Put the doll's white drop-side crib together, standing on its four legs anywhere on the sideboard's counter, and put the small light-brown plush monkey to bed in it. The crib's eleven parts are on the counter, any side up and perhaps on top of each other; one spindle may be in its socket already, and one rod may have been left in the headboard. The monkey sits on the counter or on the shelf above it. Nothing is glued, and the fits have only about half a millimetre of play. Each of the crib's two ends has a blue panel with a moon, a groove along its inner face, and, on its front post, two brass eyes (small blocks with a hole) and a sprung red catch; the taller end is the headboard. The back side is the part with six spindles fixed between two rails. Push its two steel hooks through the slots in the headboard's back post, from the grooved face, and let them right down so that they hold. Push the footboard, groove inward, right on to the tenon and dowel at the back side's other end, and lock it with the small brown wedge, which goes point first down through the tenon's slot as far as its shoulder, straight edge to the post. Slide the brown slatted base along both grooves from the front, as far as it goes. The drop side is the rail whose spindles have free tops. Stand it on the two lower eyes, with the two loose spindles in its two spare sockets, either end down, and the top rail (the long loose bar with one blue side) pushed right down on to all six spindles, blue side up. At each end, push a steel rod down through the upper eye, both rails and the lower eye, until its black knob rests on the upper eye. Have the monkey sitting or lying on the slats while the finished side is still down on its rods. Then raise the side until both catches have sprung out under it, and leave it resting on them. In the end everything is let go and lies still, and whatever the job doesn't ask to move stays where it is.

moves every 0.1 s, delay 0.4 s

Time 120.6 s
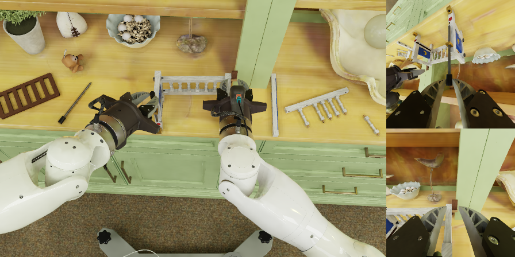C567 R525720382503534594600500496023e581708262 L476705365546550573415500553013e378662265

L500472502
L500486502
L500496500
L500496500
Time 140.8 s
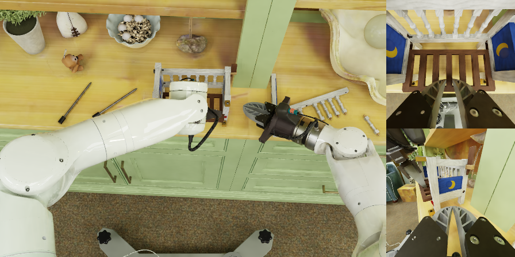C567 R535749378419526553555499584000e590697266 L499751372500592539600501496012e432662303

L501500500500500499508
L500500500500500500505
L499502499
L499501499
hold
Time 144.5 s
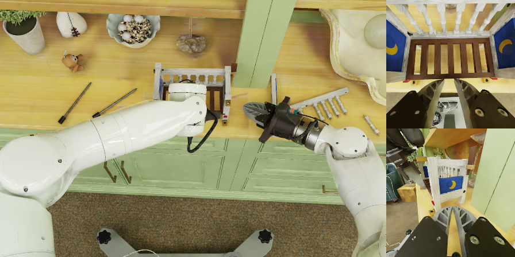C567 R535749378419526553555499584000e590697266 L498752371500592539600501496019e432662303

L501499501
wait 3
R496500506 L498494494
R492501512 L496488487
R490500515 L487485485500500498481
R491501514 L480485486500501495481
R493500511 L465484486501501490493
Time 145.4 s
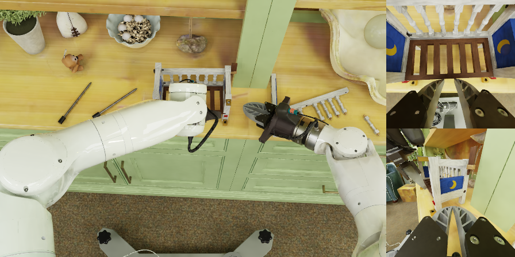C567 R534750378419526553555499584000e589697267 L499751370501592540600501495019e429662303

R494500508 L455482485502502486500
R498500505 L443484491502502483500
L439486495502502481500
L438492504502502481500
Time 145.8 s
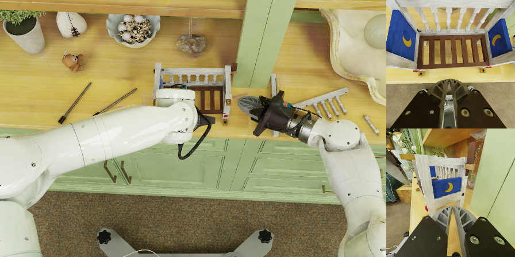C567 R530750384419526553555500584000e585697272 L493745364510591540599493492000e415659297

L442499509501502480500
L453506517501501481500
L462511522501501482500
L481516523500502482500
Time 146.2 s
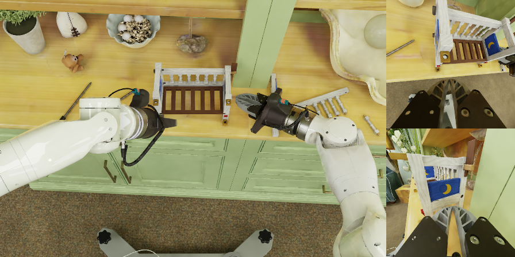C567 R530750385419526553555500584000e583697273 L474738362537583541593467484000e391659282

L491520526500502483500
L507522524500503486500
L516523522500503488500
L519519516500502491500
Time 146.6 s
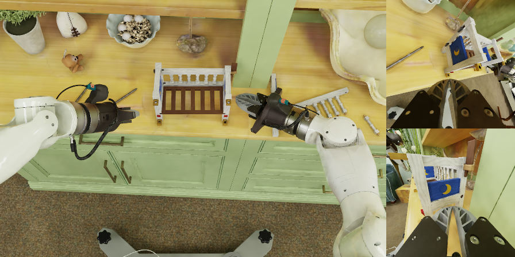C567 R530750385419526553555499584000e583697273 L461740370561568541579442479000e385664275

L516516510500501494500
L513511507500501496500
L509509505
L505505502
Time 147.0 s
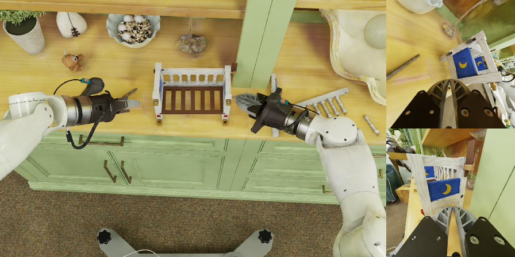C567 R530750385419526553555499584000e583697273 L465746379574555539565428476000e392671282

L502503500
L500502500
L500502499
L500502499
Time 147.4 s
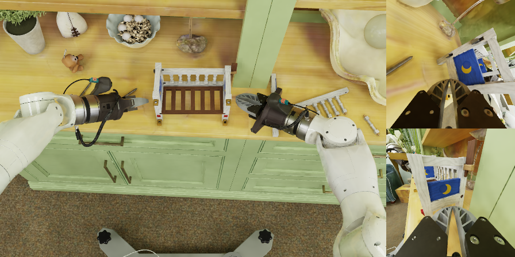C567 R530750385419526553555499584000e583697273 L469749381577552538563426475000e397675285

L500502499
L500502499
hold
hold
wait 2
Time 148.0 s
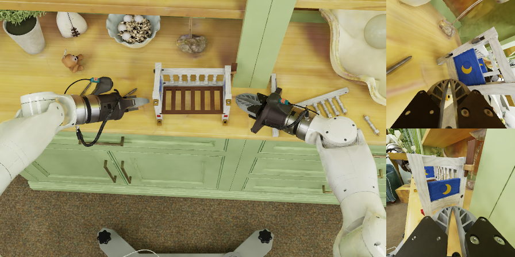C567 R530750385419526553555499584000e583697273 L469749381576552538563426475000e398675286

R493500502499499500500 L507502501500499499500
R488501505 L512504502500498499500
R488500505499498500500 L514503500500498500500
R494501502 L510499500
R498500502 L507497500
R498501500 L504498501
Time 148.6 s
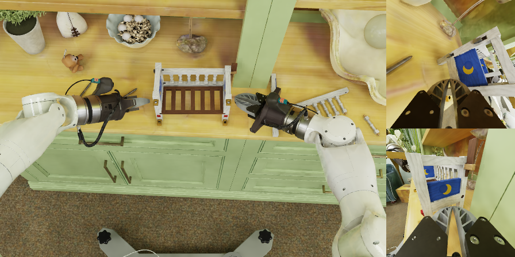C567 R527750386419526552554500584000e582697275 L471751382576552539563426476000e398676286

R497500501 L505498501
R500500500 L501498501
R503500499 L499498500
R504500499 L497498500
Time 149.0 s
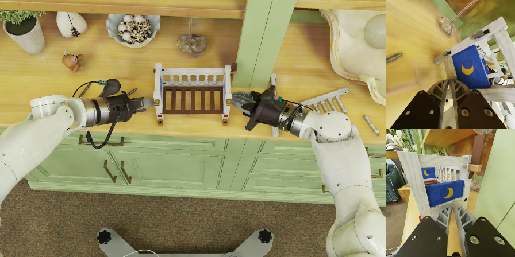C567 R526750386418527551553500585000e580697276 L474751382575552540564426477000e398676286

R506500501 L495498500
R507499501 L493499501
R505499501 L492499501
R503499501 L495500501
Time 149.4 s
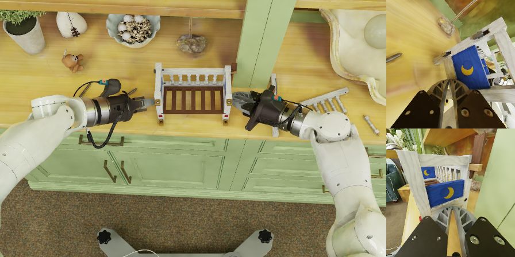C567 R526750386418527551553501585000e580697276 L474751382575552540563426477000e398676286

R502499501 L497500500
R500498501 L498499500
R500498501 L498499500
hold
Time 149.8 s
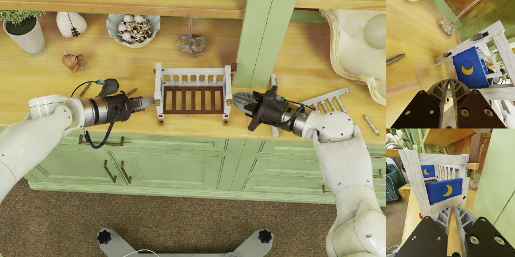C567 R528751386418527551553500585000e580697277 L473751382576552540563426477000e398676285

hold
hold
hold
hold
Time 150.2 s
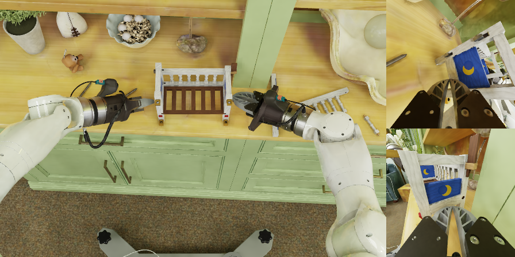C567 R528750386418527551553500585000e581696276 L472751382575552540563426477000e398676285

R511500496498504498528
R521500491496508497528
R536502481493512494520
R544503476491514492500
R551501472490516491500
R554501471489518491500
R554501470488518490500
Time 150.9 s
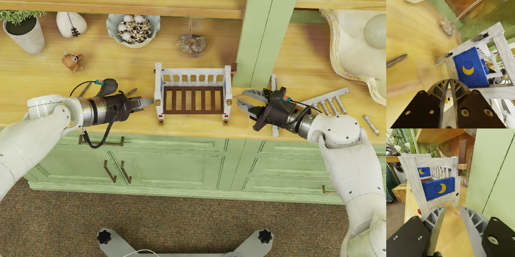C567 R537750384426534559563503578026e590694267 L472751382575552540563426477000e398676285

R554501471488518490500
R548500475490516492500
R542502477491514493500
R531502482494510494500
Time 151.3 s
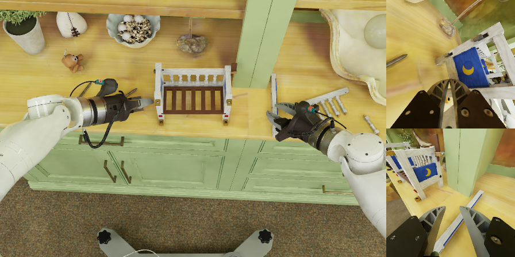C567 R560750374450552569582504557027e605684250 L472751382575552540563426477000e398676285

R523501486495507495500
R515502490496505497500
R511501494498504498500
R505502496
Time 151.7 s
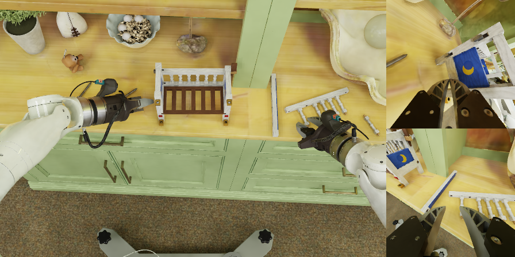C567 R578750365470565570593501538027e611673242 L472751382575552540563426477000e398676285

R501502497
R499502498
R500502498
R500501499
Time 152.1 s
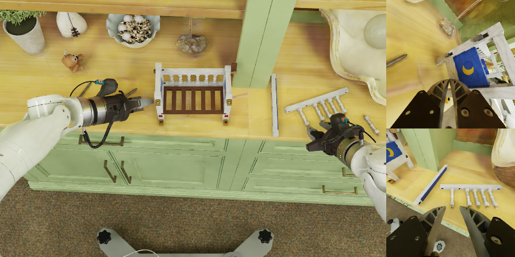C567 R583750363477568569595499532027e612670240 L472751382575552540563426477000e398676285

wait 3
R498509504
R496516508
R497513507
R499510507
R500510508
R498511506
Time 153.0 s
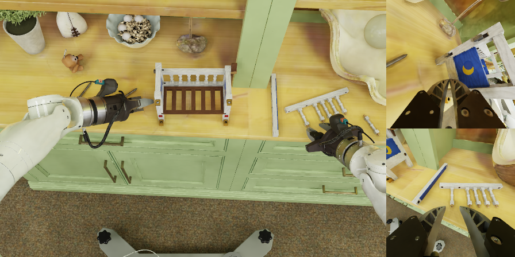C567 R582754364477568569595500533027e611672241 L472751382575552540563426477000e398676285

R499508505
R500506506
R500504506
R499503505
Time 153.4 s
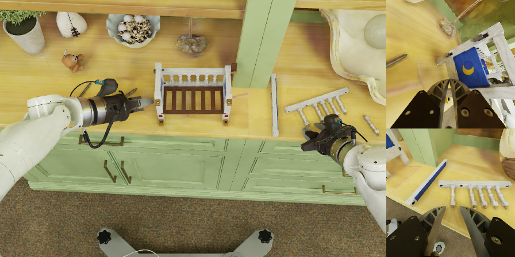C567 R581758366477569569595500532027e610676243 L472751382575552540563426477000e398676285

R499503505
R500503505
R500503505
R500502503
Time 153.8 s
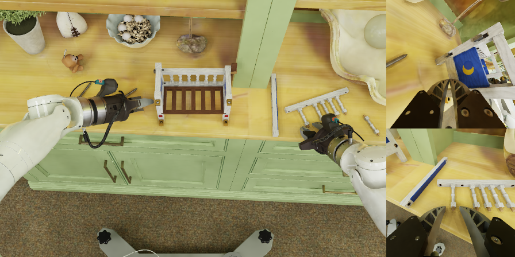C567 R581760368476568569595500532027e609679245 L472751382575552540563426477000e398676285

R500501502500500500473
R501501501500500500473
R500501500500500500485
R500501500500500500491
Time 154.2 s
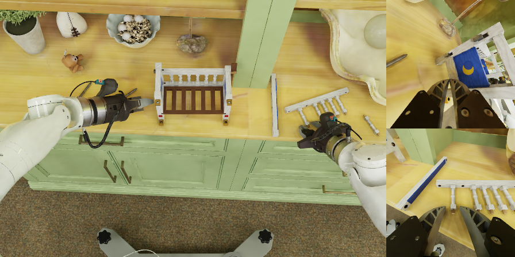C567 R580761369476568569595500532027e608680246 L472751382575552540563426477000e398676285

R500501500500500500491
R500501500500500500491
hold
hold
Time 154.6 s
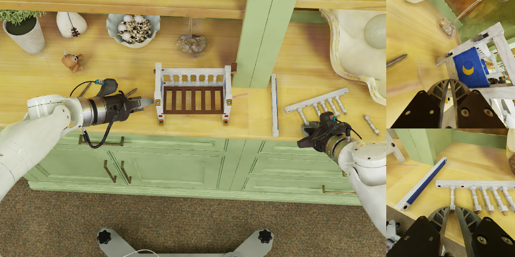C567 R581761370476568569595500532009e608680245 L472751382575552540563426477000e398676285

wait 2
R501492499
R501482499
R505476495501496496491
R509474493503493493491
R517476482503489489491
R520477474503486485491
R519478471503483482491
R514476473504481481491
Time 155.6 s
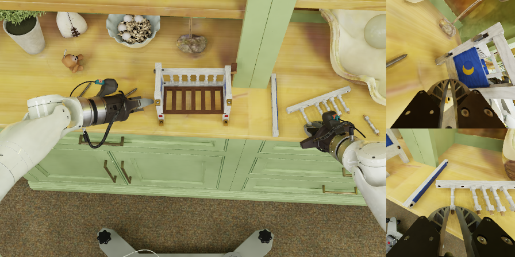C567 R583755367477569568593495537009e610674243 L472751382575552540563426477000e398676285

R507476476504481480491
R501478477504481480491
R493480478504480481491
R490483478503481481491
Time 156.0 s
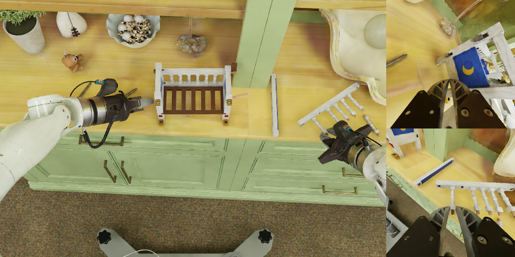C567 R590747355478573565577473557010e613660236 L472751382575552540563426477000e398676285

R484484481503481481491
R479485483503480481491
R475485486504480481491
R472486487504480481491
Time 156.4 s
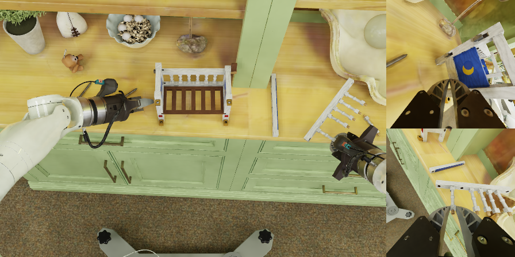C567 R590739346482575563548450572010e613647230 L472751382575552540563426477000e398676285

R468488490503480481491
R466490492503481481491
R462491496504481481491
R458493497503480481491e502510514
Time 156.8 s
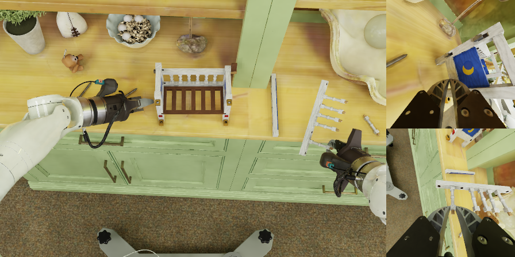C567 R582734340486577563510438578010e612640228 L472751382575552540563426477000e398676285

R455495500503480482491e505525518
R455496502504480482491
R453498505504480482491
R452499508504480483491
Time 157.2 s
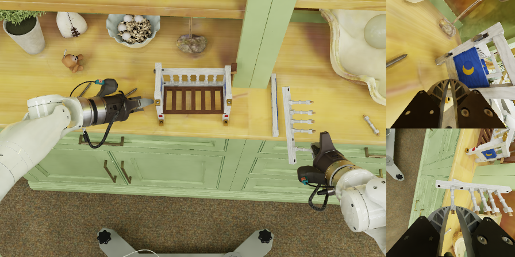C567 R569731338493578562471438573010e612645231 L472751382575552540563426477000e398676285

R450500513504481483491e474593529
R448500515504480483491
R450505517503480482491
R455507519504481482491
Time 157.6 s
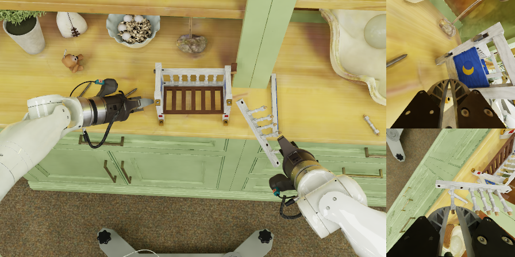C567 R553732340498577564435450558010e611668239 L472751382575552540563426477000e398676285

R455510522504481482491
R458513524503481481491
R462514525502483484491e473508535
R468514525502486486491e476502530
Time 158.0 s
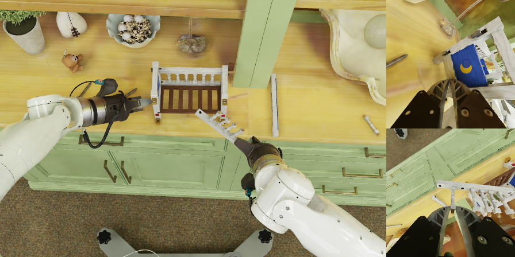C567 R534734347500574567411469533010e599693253 L472751382575552540563426477000e398676285

R478510521502489489491
R483508516502492492491
R492503514502496495491
R496501512
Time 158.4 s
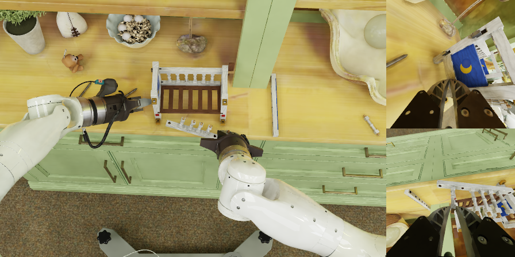C567 R519740357501572570401492510010e588699265 L472751382575552540563426477000e398676285

R500498508
R500497504
R499497502
R500497502
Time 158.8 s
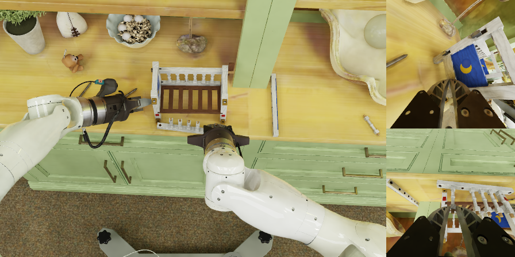C567 R515743362501571571400500502010e583700271 L472751382575552540563426477000e398676285

R501498501
R501498501
R501498501
R500498501
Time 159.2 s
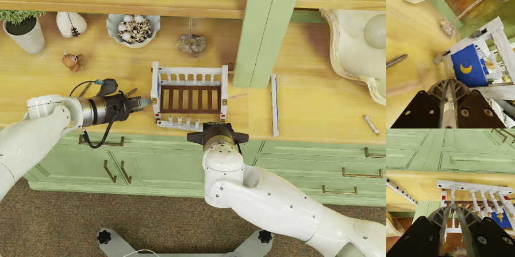C567 R515743363501570571400500502010e583699272 L472751382575552540563426477000e398676285

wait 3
R498499503498497499491
R497499506496496499491
R499498508496497499491
R499499504
R498500503498498500491
R497501503497497500491
R499499506498498499491
R499499506498498499491
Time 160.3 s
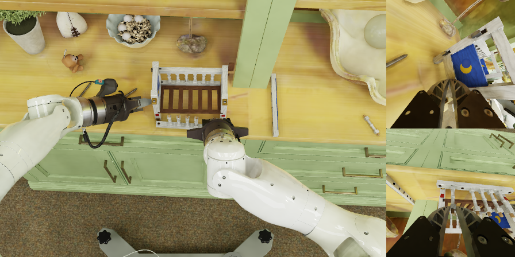C567 R514742365499573568400501497010e582698274 L472751382575552540563426477000e398676285

R498500503498498500491e500492507
R499500502e501493505
R501502501
R501503500
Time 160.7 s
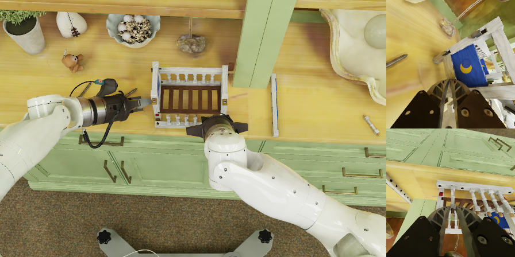C567 R513742366497576565400502493010e582696275 L472751382575552540563426477000e398676285

R501502499
R501502499
hold
hold
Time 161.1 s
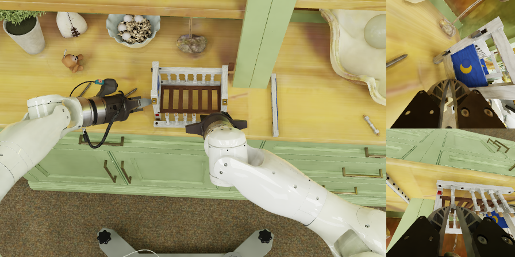C567 R512741367496576565400502492010e582695276 L472751382575552540563426477000e398676285

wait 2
R500501502
R501501504
R500500505
R499499506
R499499506
R499499506
R499498504
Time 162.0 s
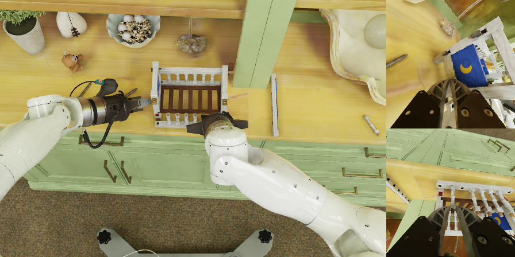C567 R513742368496576565400502492010e582695277 L472751382575552540563426477000e398676285

R499498504
R499499505
R499499504e499494506
R499499502e500494505
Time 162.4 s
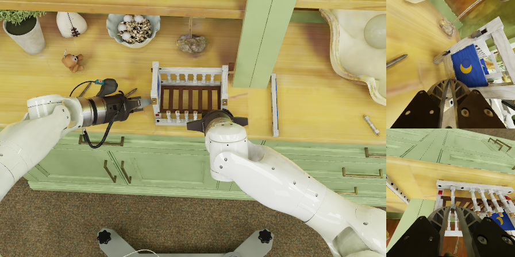C567 R513742370496576565400502492010e582694277 L472751382575552540563426477000e398676285

R500500501
R500501501
R500502501
hold
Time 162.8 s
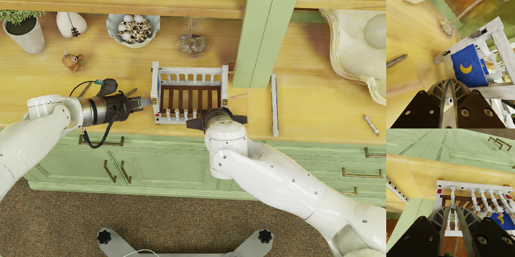C567 R513742371496576565400502492010e581693278 L472751382575552540563426477000e398676285

hold
hold
hold
R500501500499500499515 L492496494500501500500
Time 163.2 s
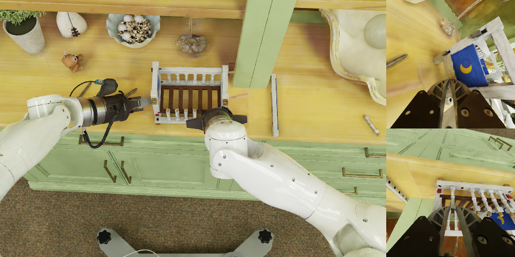C567 R513743371496576565400501492010e581693278 L472751382575552540563426477000e397676285

R500501500499500499515 L484491488500502501500
R500500499500500500511 L471485477501503504500
R499498500 L464479469502504506500
R499492494 L469480462502505507500
R500486488 L478483459503506507500
R504481484 L496491462503507507500
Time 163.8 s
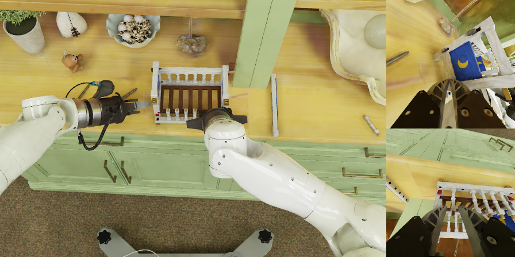C567 R513743371497576564400502492023e581693278 L468747376576553537563427474000e392672281

R509479483 L506496468502506507500
R523485486 L523503477502507507500
R535490490e531481481 L532510485502507507500
R551496493e538476472 L540515496502506506500
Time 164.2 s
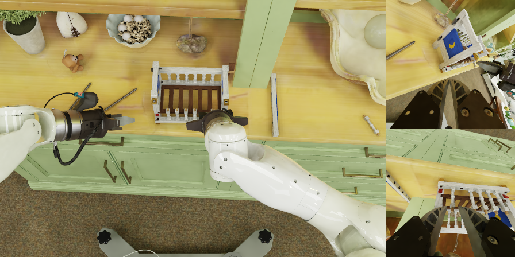C567 R514739367497576564400502492023e584691277 L461741361574559532567435465000e383666271

R559496495 L543517505502506505500
R565500496499500498500 L534515509501505503500
R565502497497498497500 L524514509501503502500
R565502499495497495500 L514511508
